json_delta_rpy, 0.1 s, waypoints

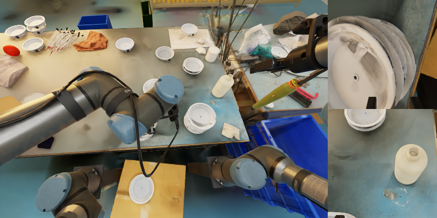R 372 -436 426, 48 3 -87, 3 -100 -2, 87. L 241 42 233, 1 27 -96, -99 -15 -6, 35. Camera 67 -12 766, 42 -7 -91, -7 -100 4

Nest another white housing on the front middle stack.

{"left": {"position": {"x": 0.4, "y": 3.1, "z": -11.0}, "rotation": {"roll": 0.3, "pitch": -0.2, "yaw": 0.0}}}
